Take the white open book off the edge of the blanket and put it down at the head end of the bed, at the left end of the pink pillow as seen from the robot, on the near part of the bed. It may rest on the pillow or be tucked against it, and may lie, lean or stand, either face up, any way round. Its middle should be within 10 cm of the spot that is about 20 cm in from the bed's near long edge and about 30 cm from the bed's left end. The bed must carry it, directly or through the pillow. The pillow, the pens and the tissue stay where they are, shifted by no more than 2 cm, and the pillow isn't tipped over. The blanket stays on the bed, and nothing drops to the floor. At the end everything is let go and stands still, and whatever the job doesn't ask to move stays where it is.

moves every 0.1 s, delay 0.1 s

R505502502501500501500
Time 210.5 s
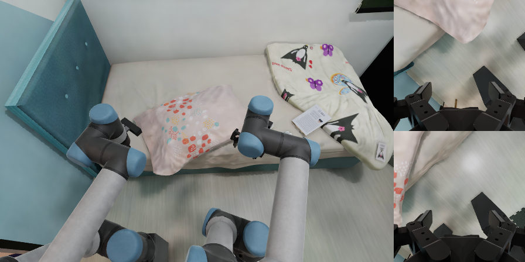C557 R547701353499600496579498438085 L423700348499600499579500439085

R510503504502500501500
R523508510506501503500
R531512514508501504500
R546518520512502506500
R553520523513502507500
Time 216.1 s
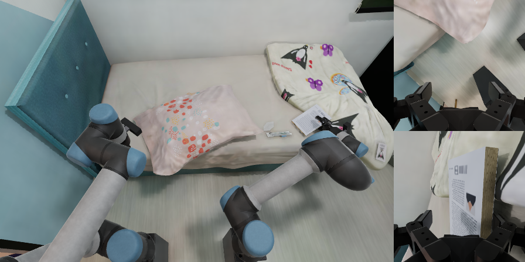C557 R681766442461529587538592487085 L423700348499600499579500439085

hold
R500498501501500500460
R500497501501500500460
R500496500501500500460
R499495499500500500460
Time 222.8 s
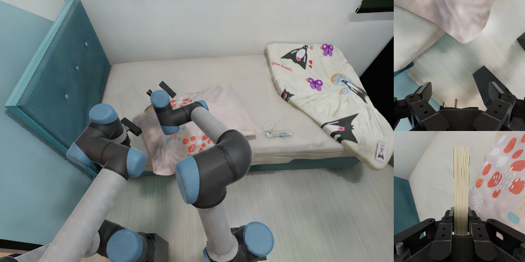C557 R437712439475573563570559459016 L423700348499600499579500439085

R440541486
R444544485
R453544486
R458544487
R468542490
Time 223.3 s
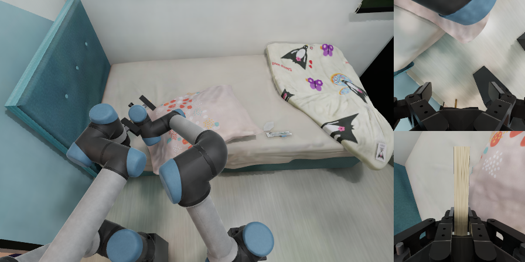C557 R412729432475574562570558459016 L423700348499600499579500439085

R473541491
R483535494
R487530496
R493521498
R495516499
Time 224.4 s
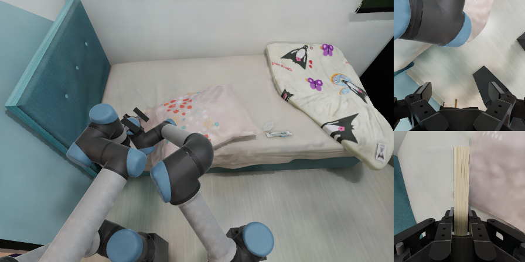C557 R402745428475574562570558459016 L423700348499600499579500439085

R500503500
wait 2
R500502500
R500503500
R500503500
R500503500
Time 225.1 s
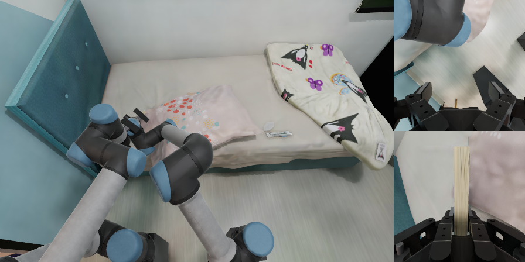C557 R402747428475574562570558458016 L423700348499600499579500439085

R500503500
R500503500
R500503500
R500503500
R500503500
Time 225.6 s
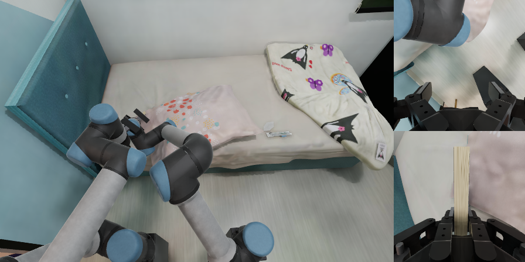C557 R402748429475574562570558458016 L423700348499600499579500439085

R500503500
R500503500
R500504500
R500504499
R500504499
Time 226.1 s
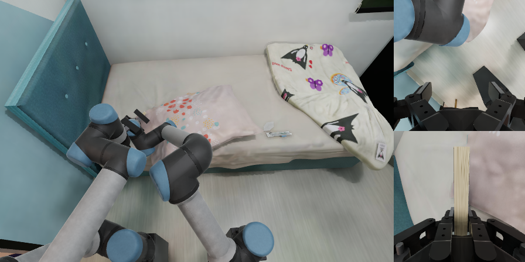C557 R402749429475574562570558458016 L423700348499600499579500439085

R500500500
hold
hold
hold
hold
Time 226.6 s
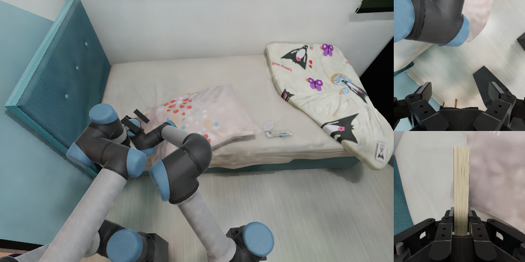C557 R402749429475574563570558458016 L423700348499600499579500439085

R501501500500500500540
R501502499500500500540
R503504499500500500540
R504507499500500500540
R505508500500500500540
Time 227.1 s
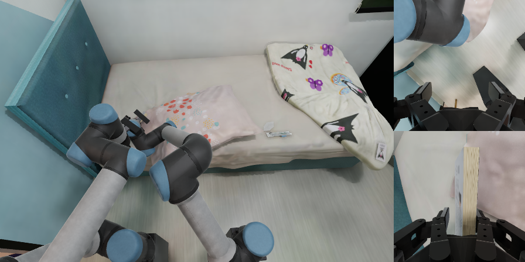C557 R402749428475574563570559458041 L423700348499600499579500439085

R505509500500500500538
R505509500500500500527
R506510499500500500515
R506510499
R507510499
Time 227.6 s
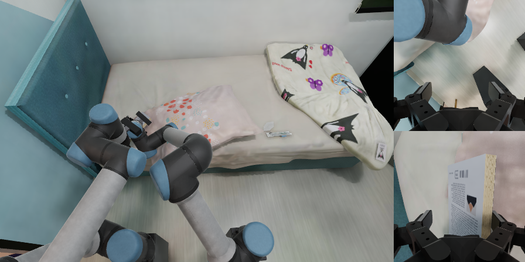C557 R404752428475574563569559459085 L423700348499600499579500439085

R508507495
R511504491
R514497485
R516491482
R520481484
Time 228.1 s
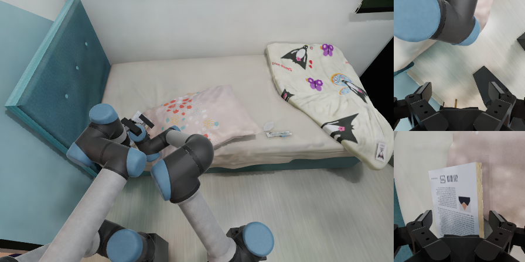C557 R408754424475574562570558458085 L423700348499600499579500439085

R523475488
R528463497
R532456501
R535450505
R535450505
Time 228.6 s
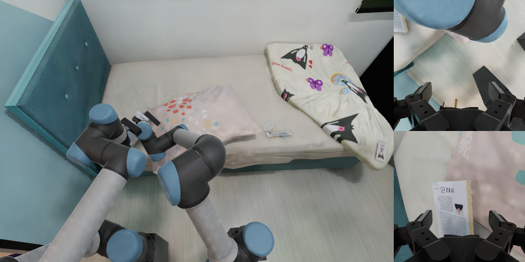C557 R420741421475574562570559458085 L423700348499600499579500439085

R534451506
R533453506
R525464504
R518475502
R508488501
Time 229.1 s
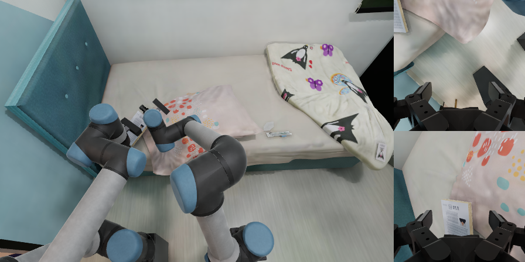C557 R433722423475574563569559458085 L423700348499600499579500439085

R505494500
R501498500
R501498500
R501498500
R501498500
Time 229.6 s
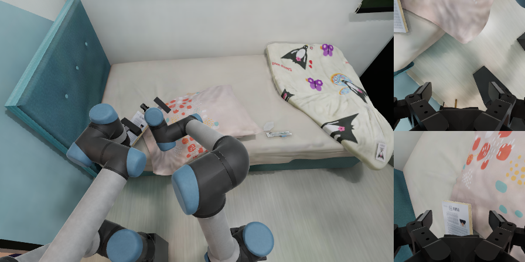C557 R434721423475574563570559458085 L423700348499600499579500439085

hold
hold
hold
hold
hold
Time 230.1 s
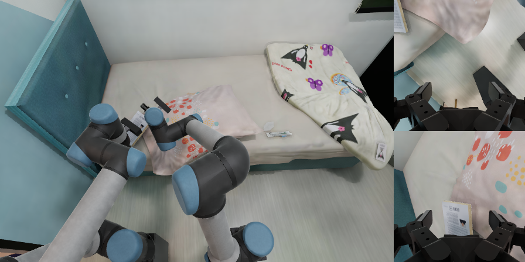C557 R434720423475574563570559458085 L423700348499600499579500439085

hold
hold
hold
hold
hold
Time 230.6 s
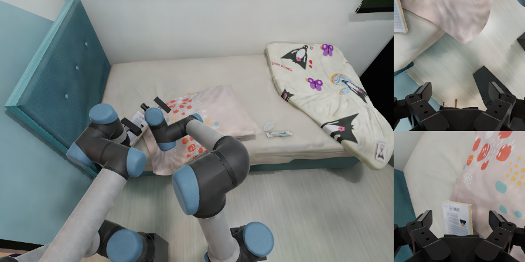C557 R434720423475574563570559458085 L423700348499600499579500439085

done
